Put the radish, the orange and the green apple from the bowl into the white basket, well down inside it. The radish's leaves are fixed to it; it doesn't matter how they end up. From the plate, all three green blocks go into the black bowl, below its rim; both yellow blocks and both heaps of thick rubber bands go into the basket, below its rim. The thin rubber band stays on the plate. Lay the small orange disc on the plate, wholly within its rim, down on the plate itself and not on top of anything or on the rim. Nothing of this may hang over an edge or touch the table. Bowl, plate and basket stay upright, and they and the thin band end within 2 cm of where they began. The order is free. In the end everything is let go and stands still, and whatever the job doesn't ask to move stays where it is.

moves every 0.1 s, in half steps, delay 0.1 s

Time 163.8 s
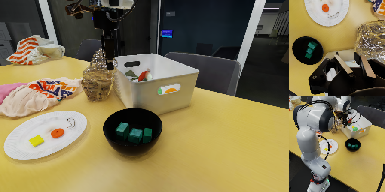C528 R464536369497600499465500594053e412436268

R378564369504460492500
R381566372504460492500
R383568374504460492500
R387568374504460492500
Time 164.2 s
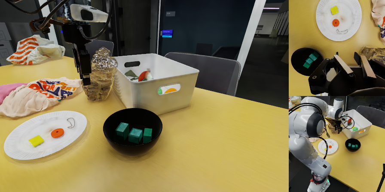C528 R446545356496600499446499584054e401435256

R389570376503460490500
R391570378503460490500
R395570378503460490505
R399568379503460490505
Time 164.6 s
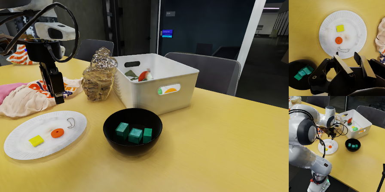C528 R427555342496600498429499571056e393436243

R428572400505470490500
R458578422505480490500
R489560447506490492500
R506542462504496494500
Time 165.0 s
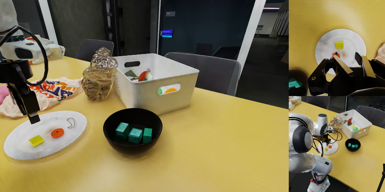C528 R416564332498600499421499561059e390438234

R513522473502498494500
R513514479502500494500
R511512479502500494500
R511512479502500494500
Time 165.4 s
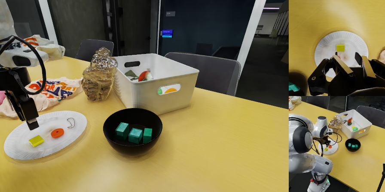C528 R416565332498600500420498560059e390438234

R511512479
R511512479
R511512479
R511510479
R509506483
R509500489
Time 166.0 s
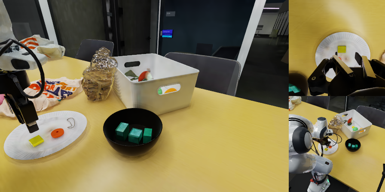C528 R417567329499600500420500560059e390438233

R508498496
R508498498
R506498498
R506500498
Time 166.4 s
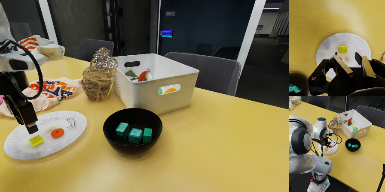C528 R417567329500600500420500560059e389438233

R506500498
R506500498
R506500498
R506500498
R506498498
R506498498
R504498498
hold
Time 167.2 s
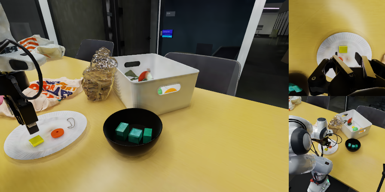C528 R418567329500600500420500560059e389438233

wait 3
R502526498498498500500
R504552496496498500500
R504564496
R500566498494498502500
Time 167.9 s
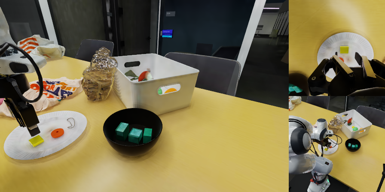C528 R418570328502600501420501560059e389438235

R498560502494498504500
R496552504
R496536506
R496524506
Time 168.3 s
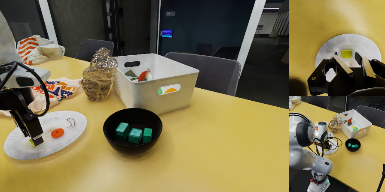C528 R419578327501600499419501559059e392436242

R496514506
R496510508
R496508508
R496508508
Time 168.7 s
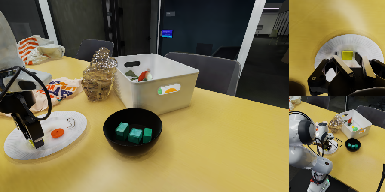C528 R419578327501600499419501559059e393435244

R496508508
R496508508
R496506506
R496504508
R498502506
R498500506
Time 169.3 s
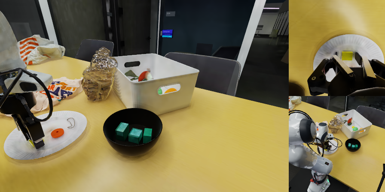C528 R418579328500600498419501559059e394435246

R500498504
R500498504
R500498504
R500498504
R500498504
R500498504
R500498504
hold
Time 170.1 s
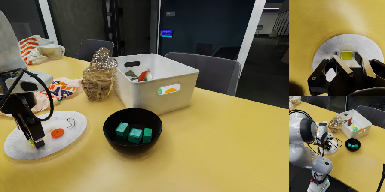C528 R418579328500600499419501559059e394435246

hold
hold
hold
R502500498500502500460
